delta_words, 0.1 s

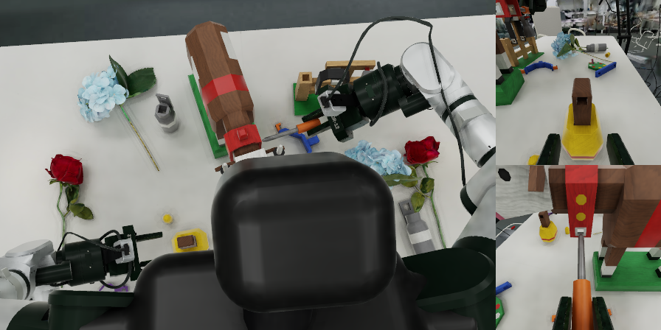R 130 982 303, -83 49 -28, -32 0 95, 18. L -193 1091 61, 95 26 20, 21 0 -98, 42. Camera 1192, 0 98 22, 100 0 0

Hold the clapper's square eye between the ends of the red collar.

R down 1 near 1 tipaway 0 close 18 L right 0 tipaway 0
